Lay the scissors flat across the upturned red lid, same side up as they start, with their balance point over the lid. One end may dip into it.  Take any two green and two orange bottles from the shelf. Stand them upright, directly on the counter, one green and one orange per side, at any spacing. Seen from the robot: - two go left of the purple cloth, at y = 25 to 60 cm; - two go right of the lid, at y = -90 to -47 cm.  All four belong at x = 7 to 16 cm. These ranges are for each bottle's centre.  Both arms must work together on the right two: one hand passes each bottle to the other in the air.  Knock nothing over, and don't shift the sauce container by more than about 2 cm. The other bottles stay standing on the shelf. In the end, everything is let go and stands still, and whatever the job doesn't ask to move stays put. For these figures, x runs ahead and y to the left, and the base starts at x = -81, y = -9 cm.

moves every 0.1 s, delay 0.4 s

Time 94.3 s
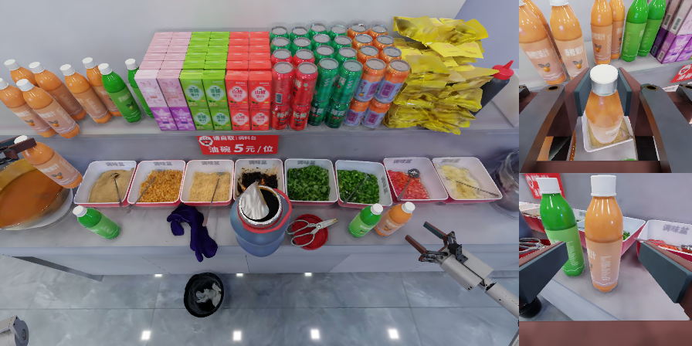C557 R626687314451526583586501550078e617705185 L347623348523543588597499476028e344659229 E500519

L493521478500506500490
L494526479500507501490
L495526482499505500490
L497528487
L498531490
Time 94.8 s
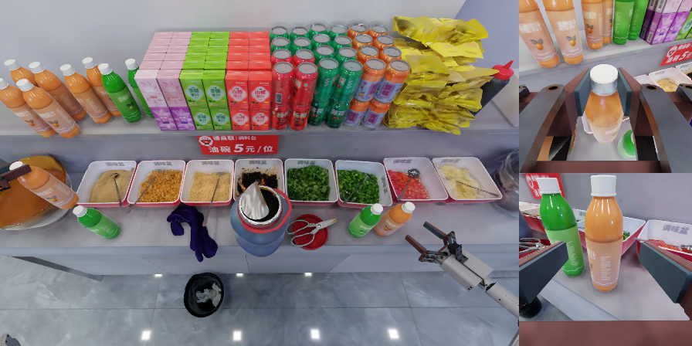C557 R626687314451526583586501550078e617705185 L344632336531542585594499466028e340667220 E500519

L500531492
L501532495
L501534498
L501531498
L501529499
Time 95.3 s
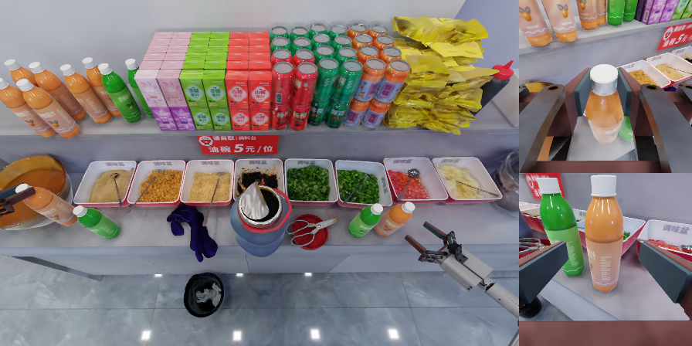C557 R626687314451526583586501550078e617705185 L341647328536543583592500461028e341676210 E500519

L502525499
L502521499
L502517500
L502512500
L502510499
